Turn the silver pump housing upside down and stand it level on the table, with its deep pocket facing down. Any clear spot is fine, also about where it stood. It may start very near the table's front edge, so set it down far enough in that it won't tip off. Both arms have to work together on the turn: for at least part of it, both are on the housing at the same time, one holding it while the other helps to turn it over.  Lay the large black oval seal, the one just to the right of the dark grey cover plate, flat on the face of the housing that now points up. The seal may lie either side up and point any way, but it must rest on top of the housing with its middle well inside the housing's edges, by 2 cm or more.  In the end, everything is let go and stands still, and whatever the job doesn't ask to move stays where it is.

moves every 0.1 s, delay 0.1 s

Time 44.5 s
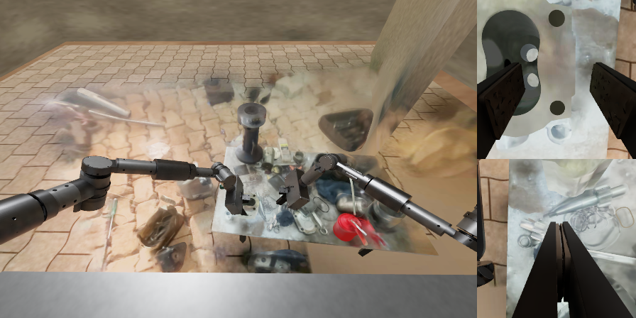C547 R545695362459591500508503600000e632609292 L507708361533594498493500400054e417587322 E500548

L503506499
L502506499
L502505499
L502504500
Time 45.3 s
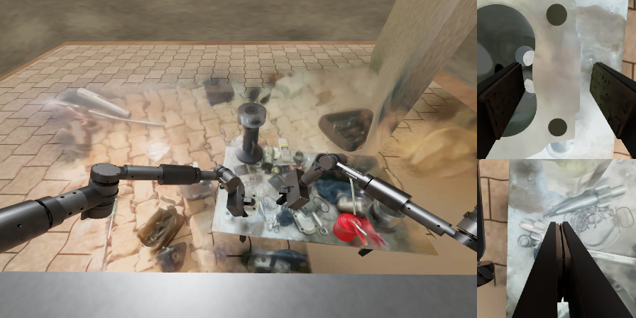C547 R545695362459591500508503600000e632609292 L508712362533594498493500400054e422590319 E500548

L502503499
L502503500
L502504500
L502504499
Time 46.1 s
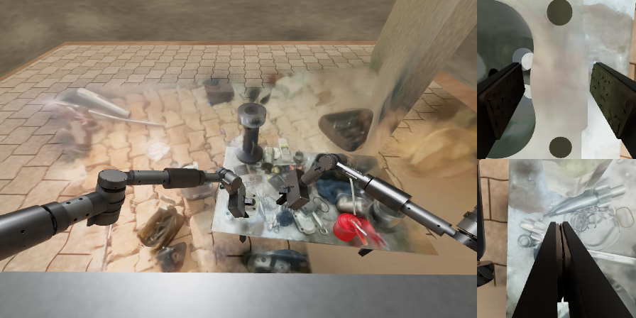C547 R545695362459591500508503600000e632609292 L509715362534594498493500400054e426591316 E500548

hold
L500500500500499500460
L500500500500499500460
L500500500500500500465
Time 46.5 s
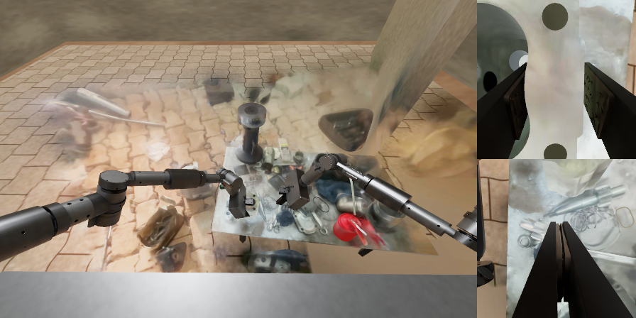C547 R545695362459591500508503600000e632609292 L510715361534594498494500400024e426591315 E500548

L500500500500500500477
L500500500500500500477
L500500500500500500477
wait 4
L500499499
L500499498
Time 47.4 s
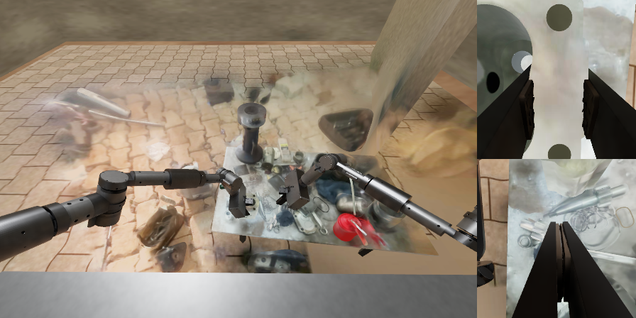C547 R545695362459591500508503600000e632609292 L510715361534594498494500400024e426591316 E500548

L501499494
L501498490
L500498488
L499499486
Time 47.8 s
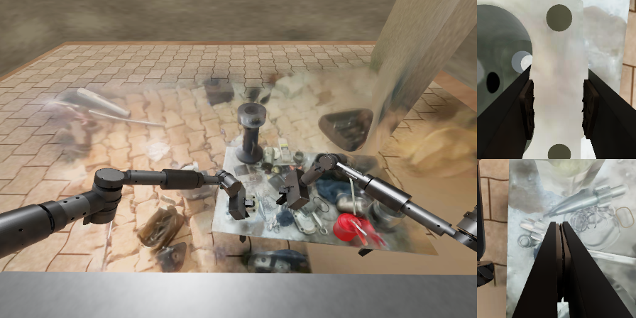C547 R545695362459591500508503600000e632609292 L509715358534594498495500400024e422591317 E500548

L498500487
L498500487
L499500486
L499500487
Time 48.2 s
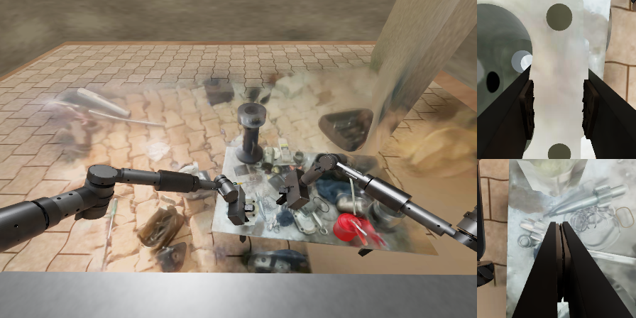C547 R545695362459591500508503600000e632609292 L509715352533594498495500400024e418590319 E500548

L499500490
L499500490
L500500487
L499500486
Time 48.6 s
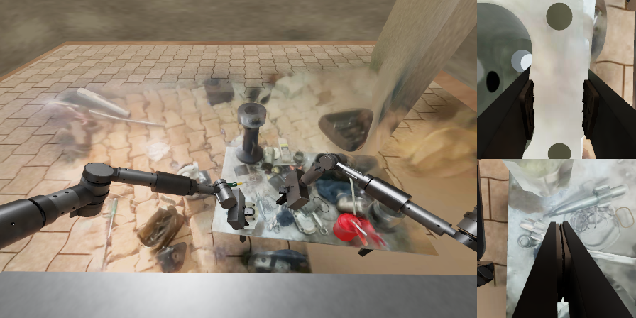C547 R545695362459591500508503600000e632609292 L509715347533594498494500400024e415590320 E500548

L499500488
L499499489
L499499494500500500527
L500500498500500500527
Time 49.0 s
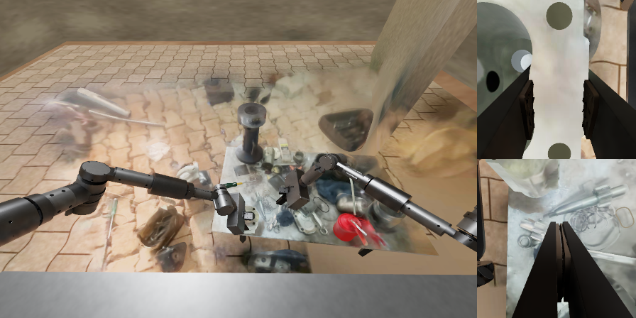C547 R545695362459591500508503600000e632609292 L508715343533594498494500400033e414590321 E500548

L501500499500500500517
hold
L498494499
L496489499
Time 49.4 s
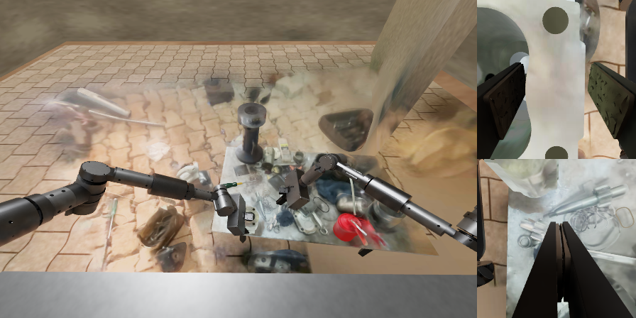C547 R545695362459591500508503600000e632609292 L509714341534594497494499400050e413589321 E500548

L495488500
L495487501
L495487501
L495486502
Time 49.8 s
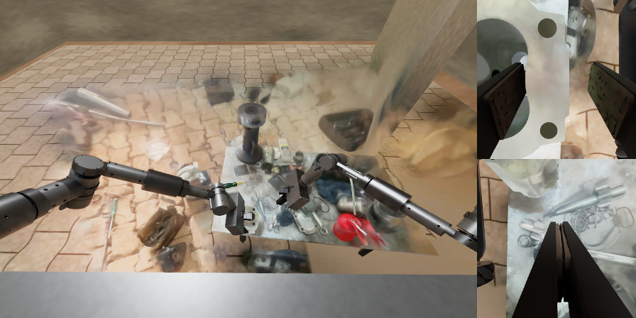C547 R545695362459591500508503600000e632609292 L507709341534594497494499400050e409586324 E500548

L497490502
L497492504
L496489506
L496488507
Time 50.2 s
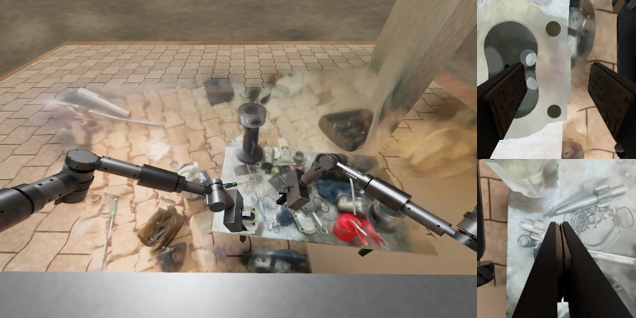C547 R545695362459591500508503600000e632609292 L506705343534594498494500400050e406584326 E500548

L496488507
L496489506
L497491509
L499494511
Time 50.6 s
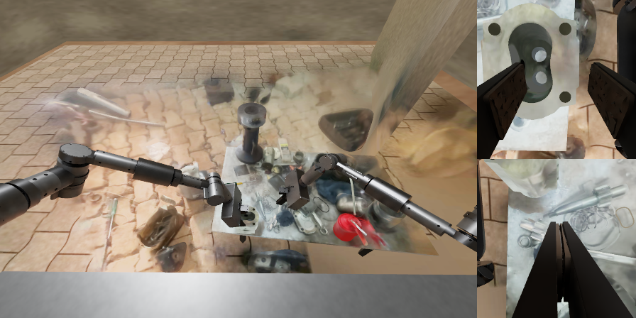C547 R545695362459591500508503600000e632609292 L504700346534594497493500400050e404581328 E500548

L500495511
L499496510
L499496509
L500496508
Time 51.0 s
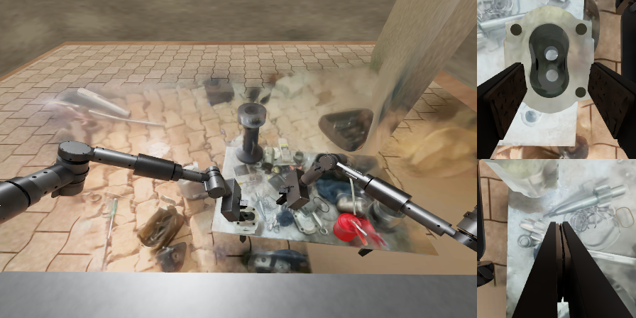C547 R545695362459591500508503600000e632609292 L504699351534594498493500400050e404580328 E500548

L500497507
L500497505
L499498505
L500499506
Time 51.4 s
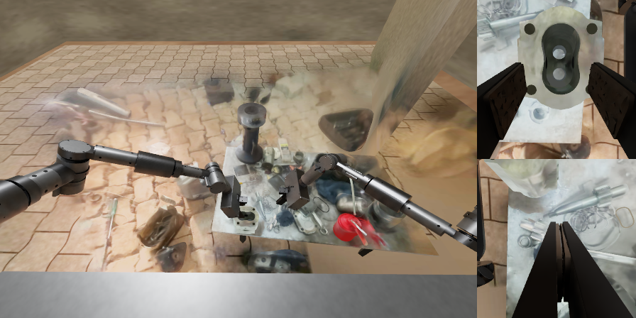C547 R545695362459591500508503600000e632609292 L503698354534594498494500400050e404580329 E500548

L500499505
L500499504
L500499504
L500499504
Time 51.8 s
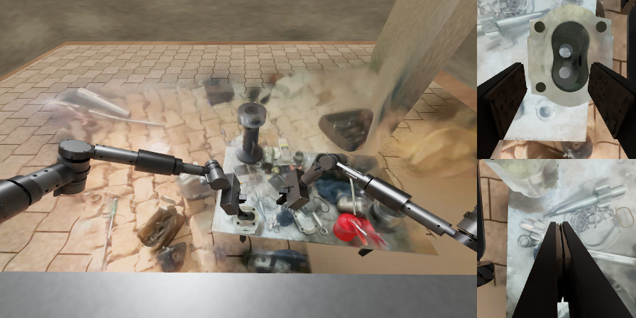C547 R545695362459591500508503600000e632609292 L503697357534594498494500400050e405579329 E500548

L501499504
L500499504
L500499503
L500500503
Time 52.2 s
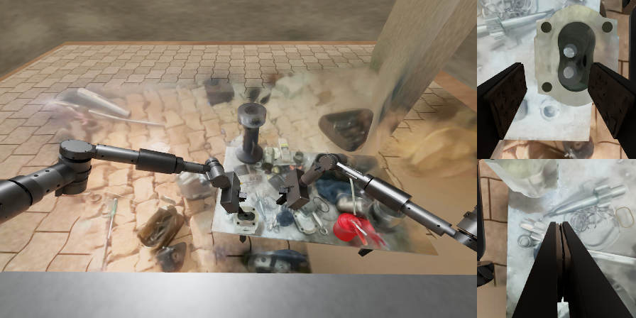C547 R545695362459591500508503600000e632609292 L503697358534594498494500400050e405579329 E500548

L500499504
L500499503
L501499503
L501500503
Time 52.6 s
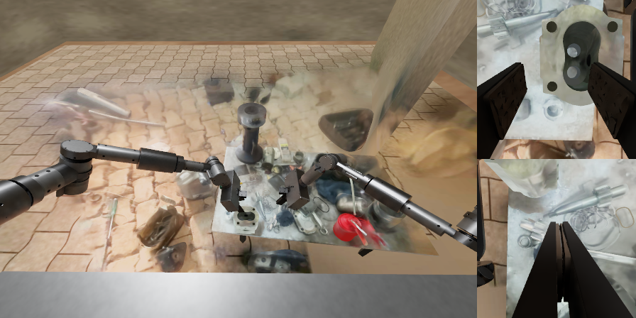C547 R545695362459591500508503600000e632609292 L503697360534594498494500400050e406579329 E500548

L500500503
hold
hold
hold
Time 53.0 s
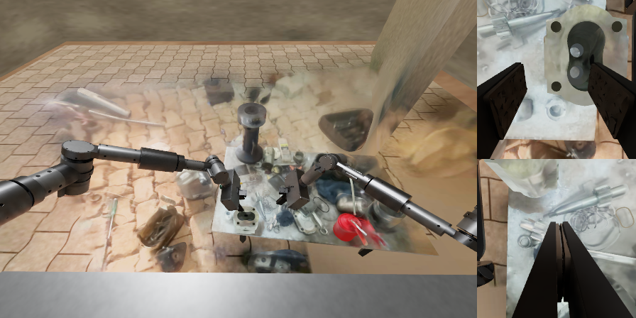C547 R545695362459591500508503600000e632609292 L503697361534594498494500400050e407580328 E500548

hold
L501501500
L501503500
L502508500
L503512500
L502508501
